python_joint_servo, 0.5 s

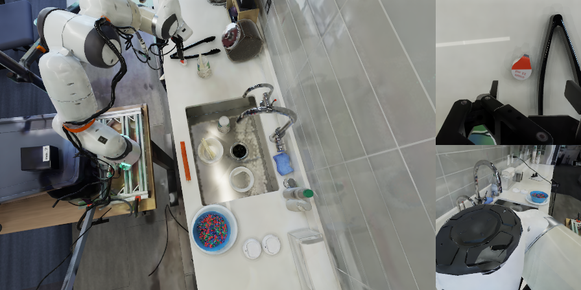R joints 55 27 -1 -112 -1 140 58, 358 507 267, 0 0 -100, 5 100 0, 82. Camera 433 -297 1244, 4 24 -97, 99 -16 0
arm.servo_j([0.968, 0.474, -0.013, -1.955, -0.023, 2.440, 1.015])
arm.gripper.move(0.082)

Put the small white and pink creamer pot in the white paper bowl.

arm.servo_j([0.978, 0.527, -0.028, -1.970, -0.013, 2.505, 1.085])
arm.gripper.move(0.044)
